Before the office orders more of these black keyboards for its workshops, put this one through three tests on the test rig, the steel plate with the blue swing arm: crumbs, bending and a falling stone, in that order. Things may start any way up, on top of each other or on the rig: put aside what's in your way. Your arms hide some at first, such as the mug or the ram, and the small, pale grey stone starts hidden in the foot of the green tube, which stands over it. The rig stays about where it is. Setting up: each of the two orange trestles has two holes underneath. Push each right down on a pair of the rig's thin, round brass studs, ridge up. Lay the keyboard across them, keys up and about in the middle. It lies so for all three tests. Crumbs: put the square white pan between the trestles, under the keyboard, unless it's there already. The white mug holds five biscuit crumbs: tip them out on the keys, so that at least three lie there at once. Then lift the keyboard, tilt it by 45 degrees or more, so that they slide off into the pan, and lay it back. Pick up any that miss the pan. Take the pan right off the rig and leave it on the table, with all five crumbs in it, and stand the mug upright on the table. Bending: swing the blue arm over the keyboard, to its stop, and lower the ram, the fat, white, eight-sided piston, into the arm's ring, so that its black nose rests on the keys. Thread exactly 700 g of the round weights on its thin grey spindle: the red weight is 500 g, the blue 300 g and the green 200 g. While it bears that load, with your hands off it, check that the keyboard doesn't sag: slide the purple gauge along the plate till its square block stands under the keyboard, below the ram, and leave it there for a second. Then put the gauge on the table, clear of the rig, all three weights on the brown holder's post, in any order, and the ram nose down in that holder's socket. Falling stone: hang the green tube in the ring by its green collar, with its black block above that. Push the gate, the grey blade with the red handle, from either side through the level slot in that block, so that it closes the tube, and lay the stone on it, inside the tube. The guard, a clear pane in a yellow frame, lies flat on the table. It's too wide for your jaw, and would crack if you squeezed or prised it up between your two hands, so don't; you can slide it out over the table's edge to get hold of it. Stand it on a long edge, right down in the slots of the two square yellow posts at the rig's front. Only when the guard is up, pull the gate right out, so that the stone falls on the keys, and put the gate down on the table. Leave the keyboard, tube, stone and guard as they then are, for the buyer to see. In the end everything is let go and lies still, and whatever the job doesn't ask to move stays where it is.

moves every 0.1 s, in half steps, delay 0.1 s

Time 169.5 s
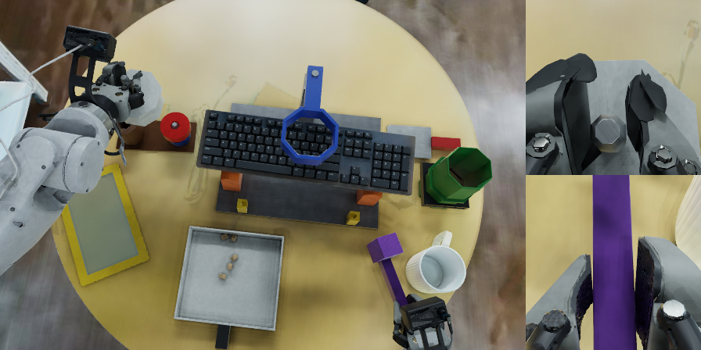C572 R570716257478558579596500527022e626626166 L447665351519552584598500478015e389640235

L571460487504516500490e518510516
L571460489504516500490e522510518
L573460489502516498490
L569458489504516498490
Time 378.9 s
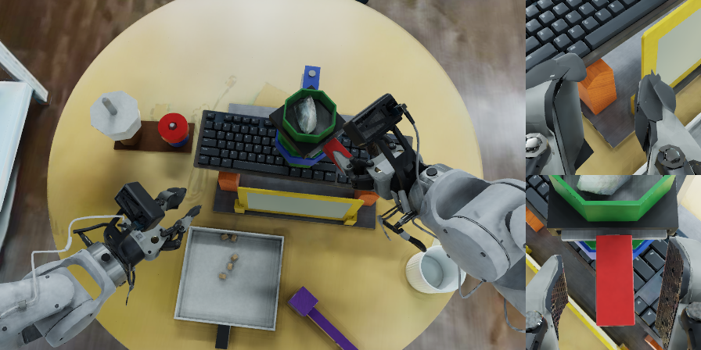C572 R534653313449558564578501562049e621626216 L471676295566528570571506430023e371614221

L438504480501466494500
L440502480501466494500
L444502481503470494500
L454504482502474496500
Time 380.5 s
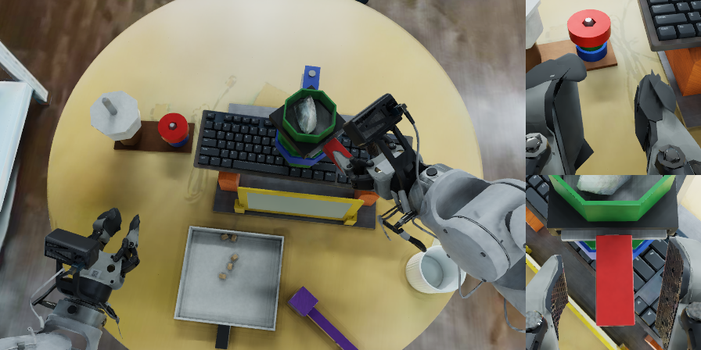C572 R534653313449558564578501562049e621626216 L446676289526517595596500473023e370613216

hold
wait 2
R496524504
R495542511500498498500
R495542507
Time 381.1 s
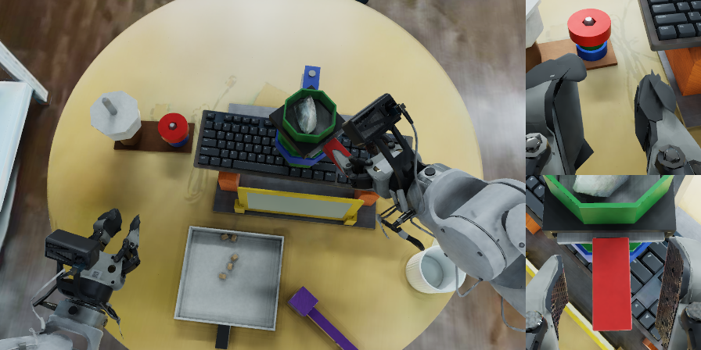C572 R534655314449557564578500562049e620626217 L446676289526517595596500473023e370613216

R495532507
R495528507
R494530505500498502500
R494522503
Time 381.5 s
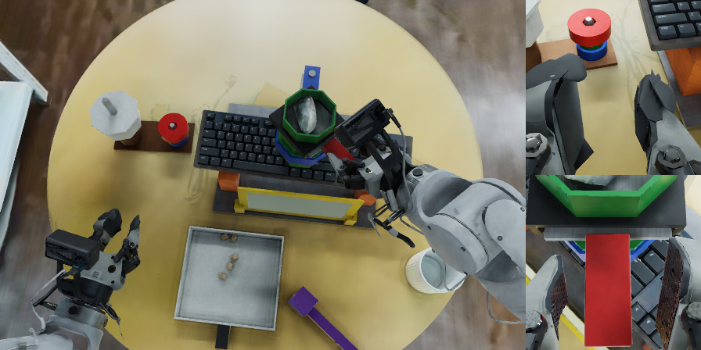C572 R533661315449558564578500563049e619628218 L446676289526517595596500473023e370613216

R496518500
R496514502
R496516502
R496516502
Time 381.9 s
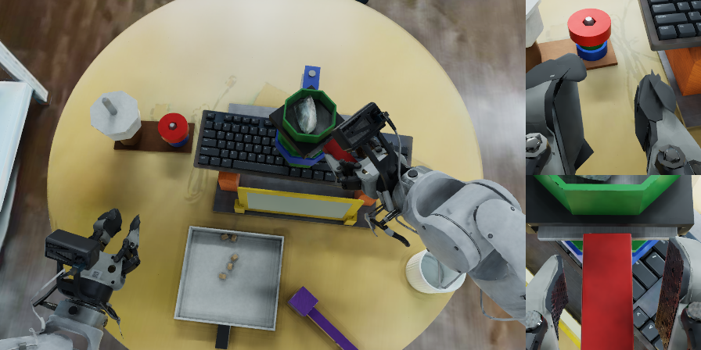C572 R533664316448557564578500563049e618630218 L446676289526517595596500473023e370613216

R496516502
R496510500
R498506498500498500460
R498502498500498500460
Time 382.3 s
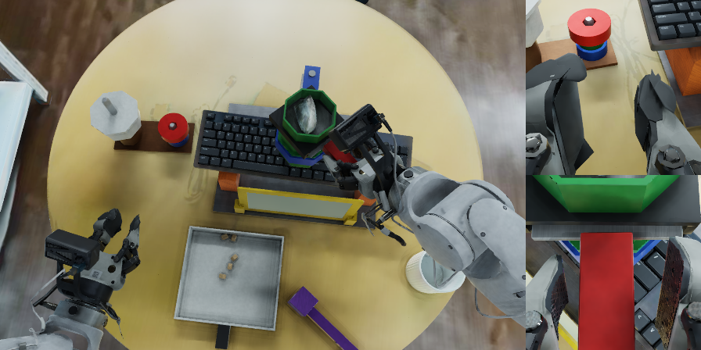C572 R532667316448557563577500563043e618630218 L446676289526517595596500473023e370613216

R500502500500500500463
R502502500500502500472
R502502500500500500472
R502502500500500500472
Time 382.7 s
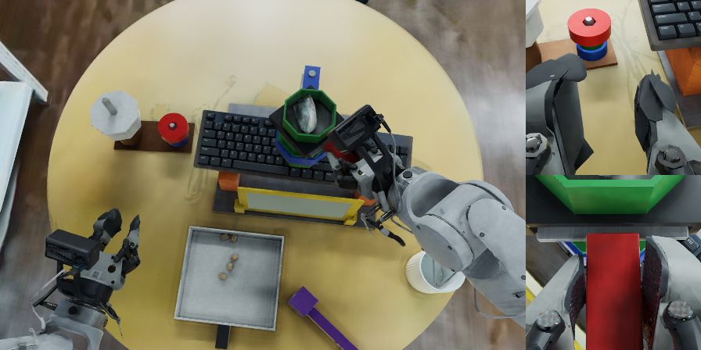C572 R532667316448557563577500564028e618631218 L446676289526517595596500473023e370613216

hold
hold
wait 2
R507500491
R513500485
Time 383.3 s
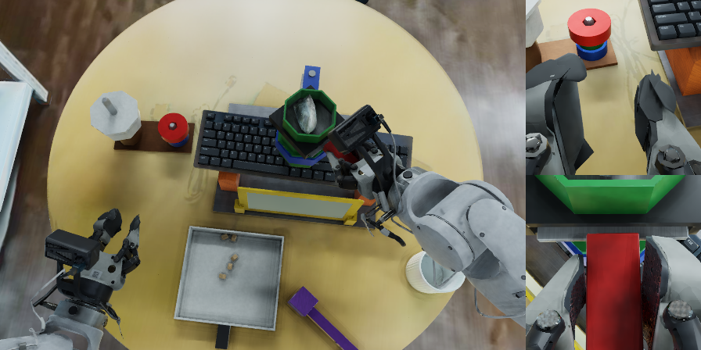C572 R532667316448557563577500564028e618630217 L446676289526517595596500473023e370613216

R516500480
R516500480
R525500469
R532500459
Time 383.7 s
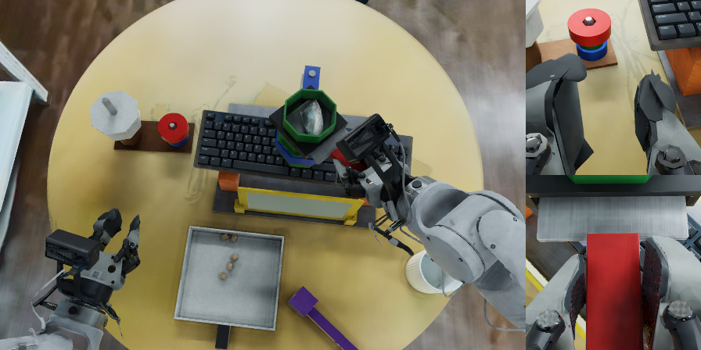C572 R535667312448557563577500563028e621629213 L446676289526517595596500473023e370613216

R536500454
R536498454
R532498457
R527496463
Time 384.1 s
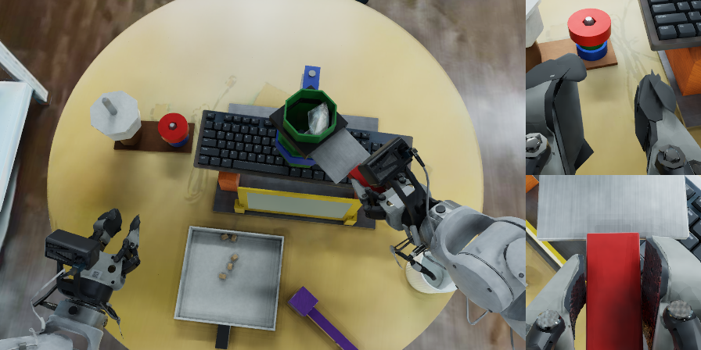C572 R542667304448558563577500563028e626626204 L446676289526517595596500473023e370613216

R521496472
R511494485
R507494487
R505494485
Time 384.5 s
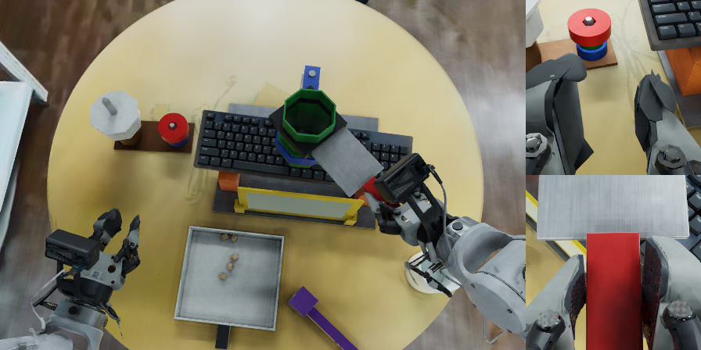C572 R547668299449558563578500563028e628622197 L446676289526517595596500473023e370613216

R505492487
R503492488
R503492488
R503492490
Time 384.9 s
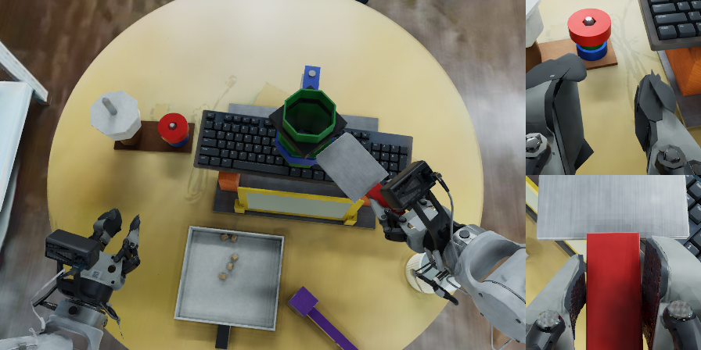C572 R549668296449558563578500563028e629621194 L446676289526517595596500473023e370613216

R503492490
R501492492
R498492496
R494492501
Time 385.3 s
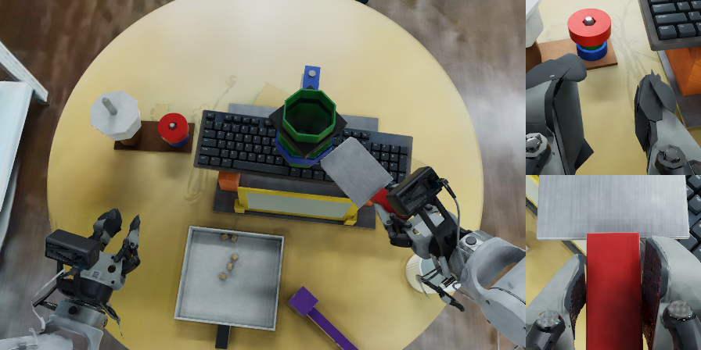C572 R550668294449558563578500563028e630619192 L446676289526517595596500473023e370613216

R492492501
R494492501
R494494501
R496496500
hold
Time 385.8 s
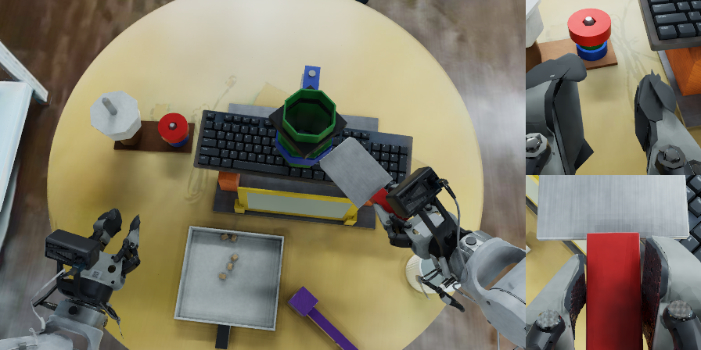C572 R550667294448558563577500563028e630619192 L446676289526517595596500473023e370613216

hold
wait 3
R508512475
R515526448498500498490
R520540432496500496490
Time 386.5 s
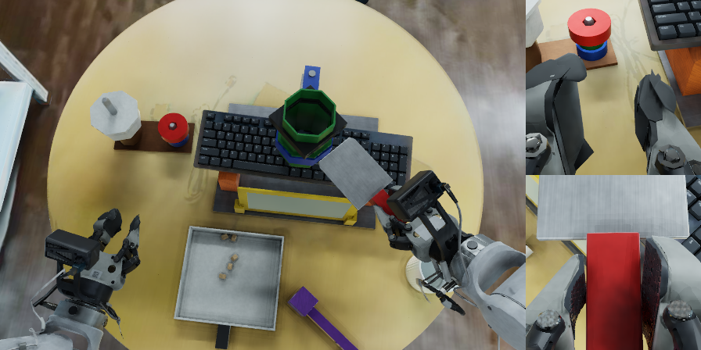C572 R550667292448557564577500563028e630618189 L446676289526517595596500473023e370613216

R518542432
R517544430496500498490
R520544432494500499490
R516550436
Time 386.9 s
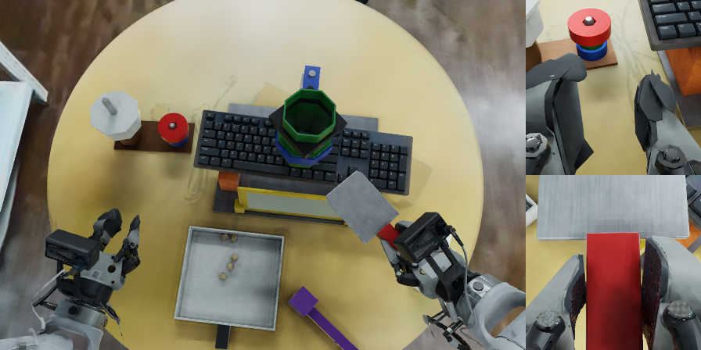C572 R554674279448558563577499564028e631612180 L446676289526517595596500473023e370613216

R517558442496500496490
R515560442494500497490
R514564452494502499490
R512572459
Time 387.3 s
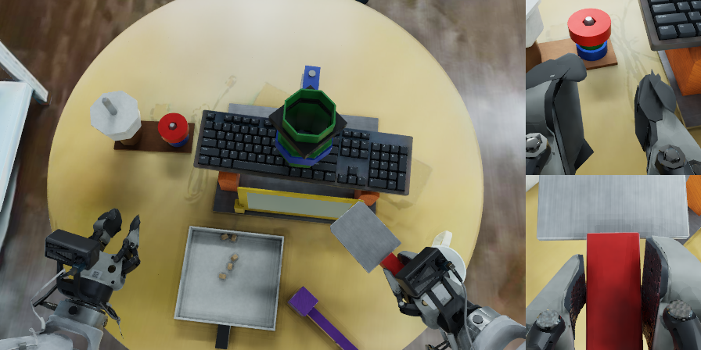C572 R556685268449559562577499564028e631608175 L446676289526517595596500473023e370613216

R512574463494500499490
R511576465494500497490
R511576471
R509578471
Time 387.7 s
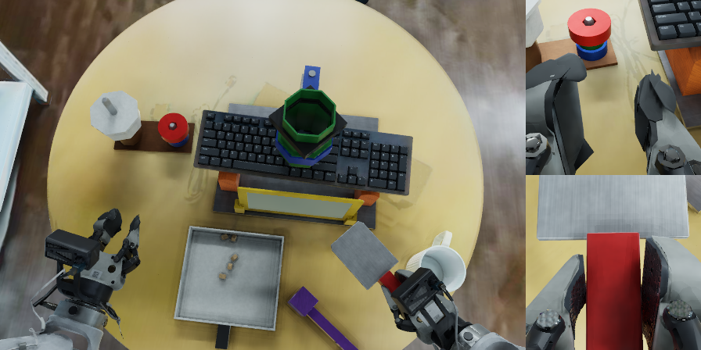C572 R558698262450561561577499564028e631611176 L446676289526517595596500473023e370613216

R509578471494500499490
R509572471494500497490
R508560475
R506550479
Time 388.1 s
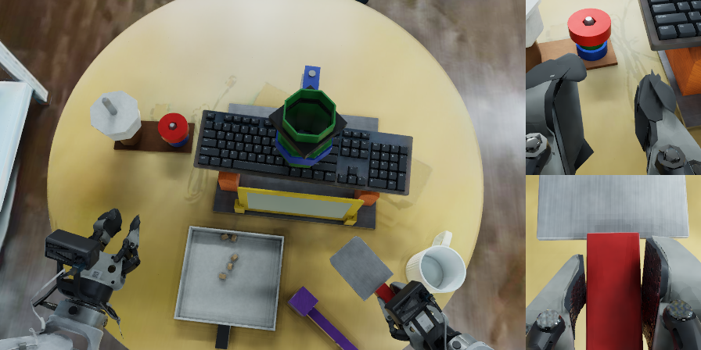C572 R560710259450562560577500564028e631616179 L446676289526517595596500473023e370613216

R505530485
R505526489
R503526492
R503530490
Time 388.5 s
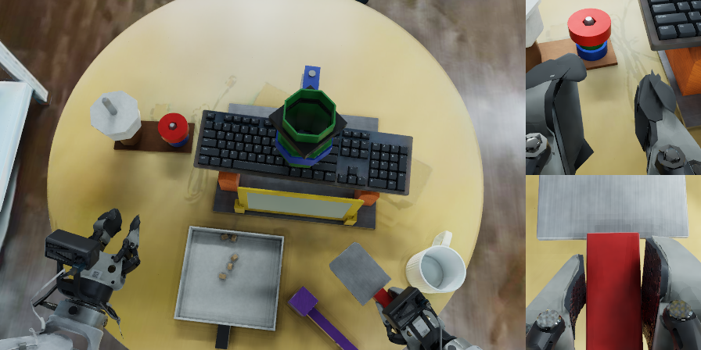C572 R560716257451563560577500564028e630619180 L446676289526517595596500473023e370613216

R503524492
R503522492
R503520492
R501520492
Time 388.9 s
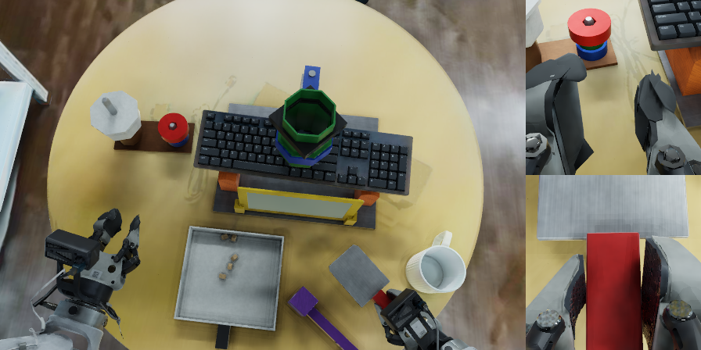C572 R560719256451563560577500564028e630621181 L446676289526517595596500473023e370613216

R501520492
R501516494498500498490
R503510494
R504506496
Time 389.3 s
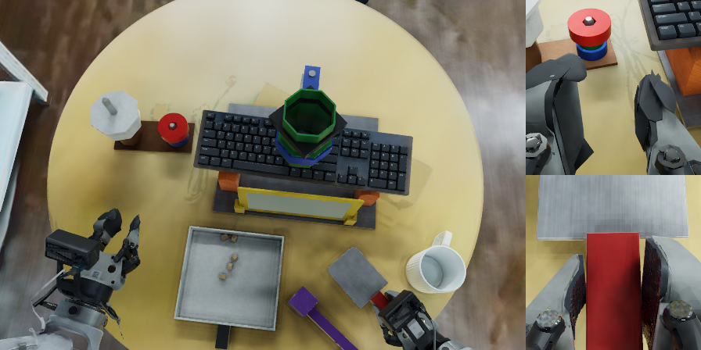C572 R560722256451563560577500563028e629622182 L446676289526517595596500473023e370613216

R504504496
R504504496
R502504496
R502504496
R502502498
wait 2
R500508498
R500512498
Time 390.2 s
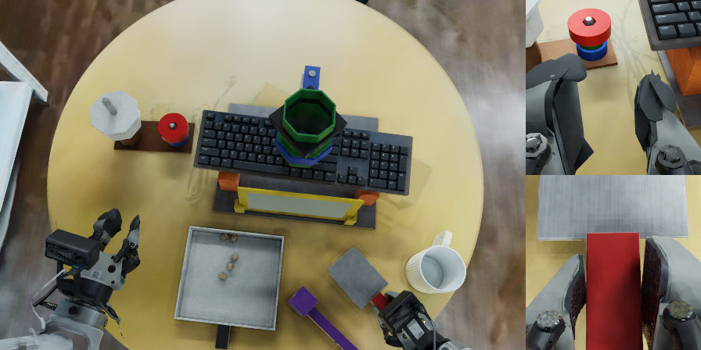C572 R561723255451564560577500563028e629622182 L446676289526517595596500473023e370613216

R498512500
R498512500
R498512500
R498512500
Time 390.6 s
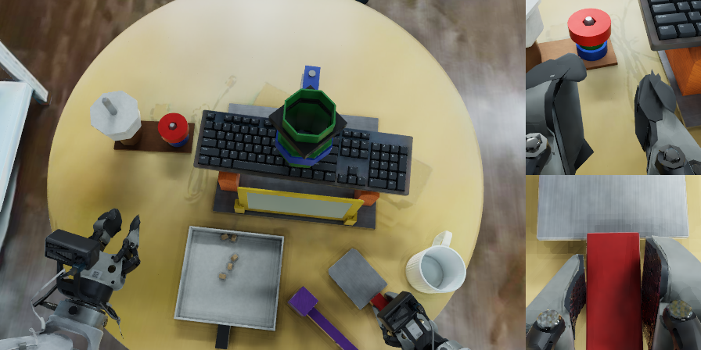C572 R561725255451564560577500563028e629624183 L446676289526517595596500473023e370613216

R498506502
hold
hold
hold
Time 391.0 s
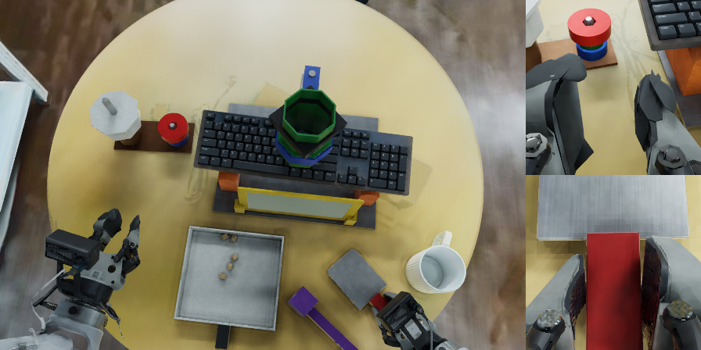C572 R561726255451564560577500563028e629625183 L446676289526517595596500473023e370613216

R498500500500500500525
R500500500500500500525
R500500500500500500521
R500500500500500500505
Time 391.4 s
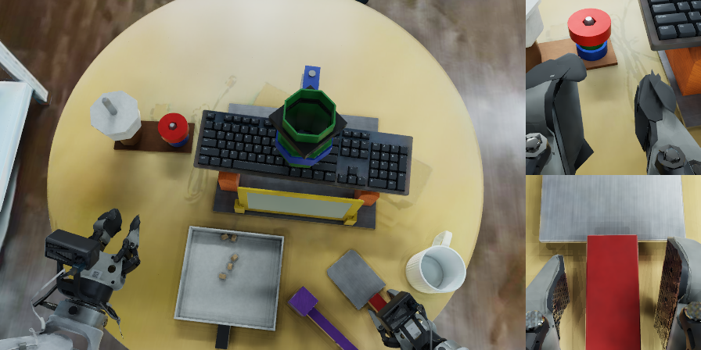C572 R561726255451564560577500563049e629625183 L446676289526517595596500473023e370613216

hold
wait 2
R507462489
R514424481
R520402480
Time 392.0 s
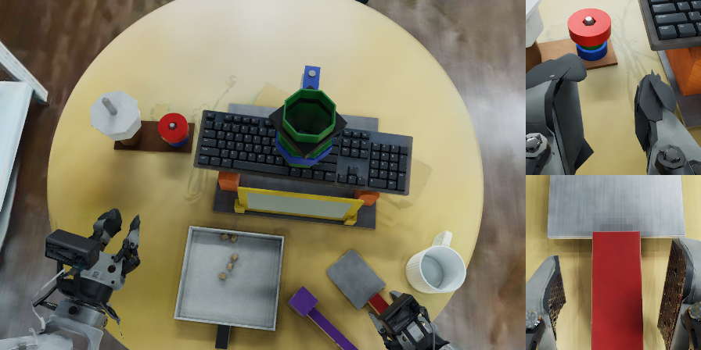C572 R561722253451564559577500564052e629621181 L446676289526517595596500473023e370613216

R520400482
R513440491
R504478500
hold
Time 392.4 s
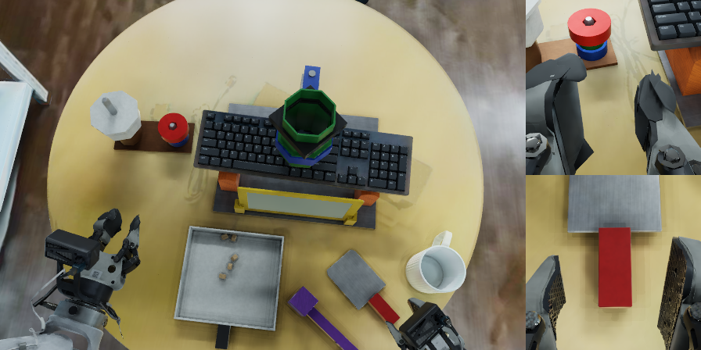C572 R564708250451564559577500564052e631608173 L446676289526517595596500473023e370613216

hold
hold
hold
hold
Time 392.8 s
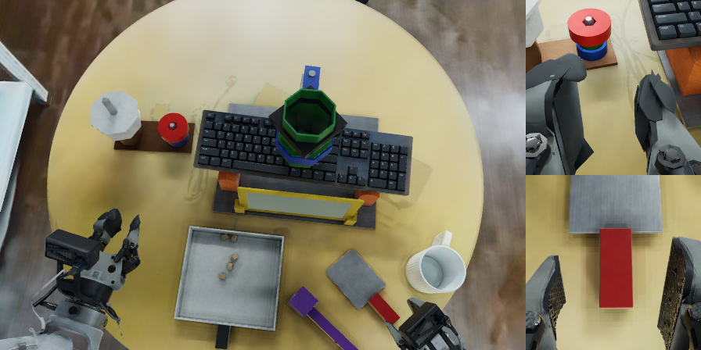C572 R564707250451564559577500564052e631608173 L446676289526517595596500473023e370613216

hold
hold
hold
hold
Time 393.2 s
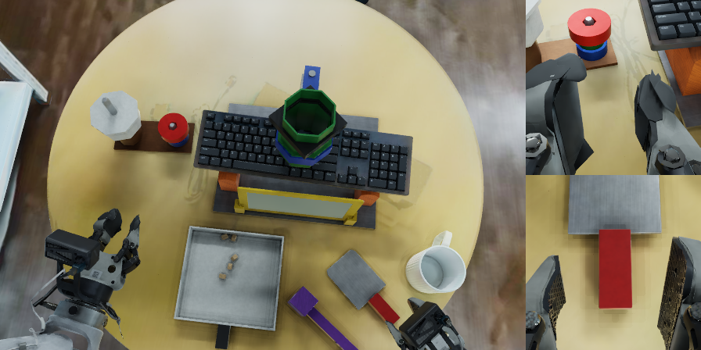C572 R564707251451564560577500563052e631608173 L446676289526517595596500473023e370613216

hold
hold
hold
hold
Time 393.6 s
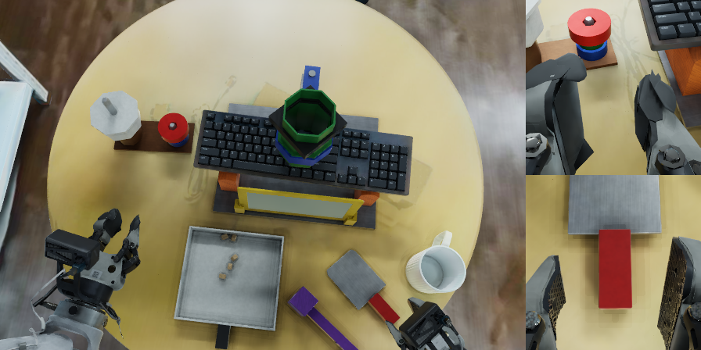C572 R564707251451564560577500563052e631608173 L446676289526517595596500473023e370613216

done
